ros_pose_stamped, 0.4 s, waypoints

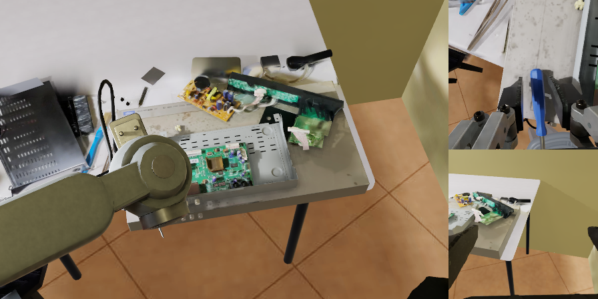R 420 -332 227, 93 26 -27, 27 -96 0, 100. L 549 165 59, 38 11 -92, 27 -96 0, 24. Camera 106 86 887, 53 -6 -85, -12 -99 0
right_pose: {position: {x: 0.4202, y: -0.3318, z: 0.2270}, orientation: {x: -0.790, y: -0.109, z: -0.598, w: 0.080}}
right_gripper: {position: 0.1004}
left_pose: {position: {x: 0.5493, y: 0.1654, z: 0.0591}, orientation: {x: -0.971, y: -0.133, z: -0.199, w: 0.029}}
left_gripper: {position: 0.0241}

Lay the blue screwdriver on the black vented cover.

left_pose: {position: {x: 0.5528, y: 0.1653, z: 0.0454}, orientation: {x: -0.971, y: -0.132, z: -0.199, w: 0.029}}
left_gripper: {position: 0.0230}
